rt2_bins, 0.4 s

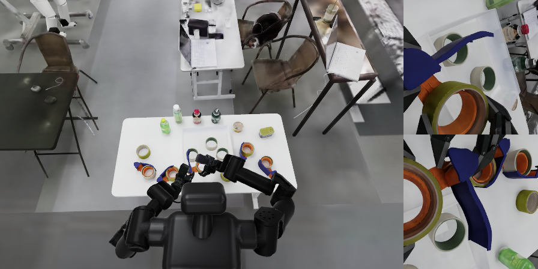R 428 22 144, 30 55 -78, 95 -28 17, 90. L 389 101 137, 73 -27 -62, -39 -92 -6, 43. Camera -100 -17 1474, 49 3 -87, 3 -100 -2

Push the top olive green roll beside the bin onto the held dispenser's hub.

0 129 128 123 128 128 128 138 128 128 128 128 128 128 255
